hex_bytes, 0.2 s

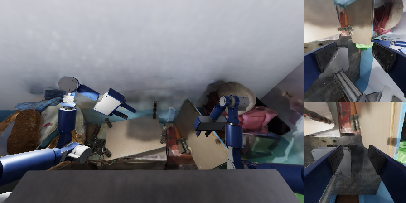R 321 637 323, 0 100 -1, 100 0 1, 52. L -137 478 372, 70 71 1, 71 -70 2, 71. Base. Camera 1012, -1 71 70, 100 1 0

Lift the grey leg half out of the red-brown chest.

80080080080080080066780080080080080080032587981D800
